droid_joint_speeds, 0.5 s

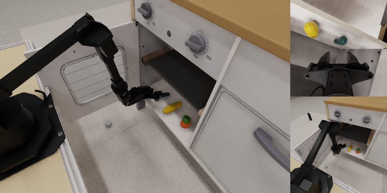R joints 7 73 7 -1 -55 -21, 443 58 212, 89 12 -44, -28 90 -33, 41. Camera 151 -314 742, 35 54 -76, 84 -54 0

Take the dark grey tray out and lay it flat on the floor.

[-0.08, -0.19, 0.42, -0.05, -0.36, -0.69, 0.28]
